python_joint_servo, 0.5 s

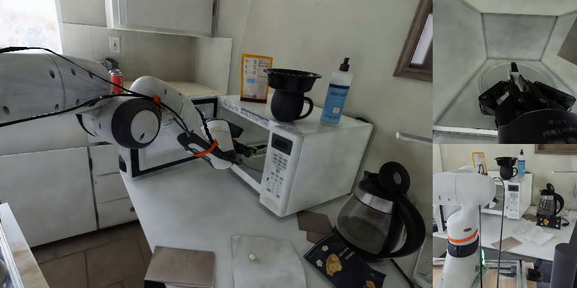R joints 5 91 -6 -29 -124 159 -44, 935 39 103, 93 -24 -26, -24 -97 1, 20. Camera 66 -495 542, 70 60 -39, 68 -73 8
arm.servo_j([0.090, 1.584, -0.108, -0.509, -2.163, 2.777, -0.775])
arm.gripper.move(0.020)

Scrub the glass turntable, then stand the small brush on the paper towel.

arm.servo_j([0.113, 1.547, -0.070, -0.577, -2.222, 2.757, -0.739])
arm.gripper.move(0.000)
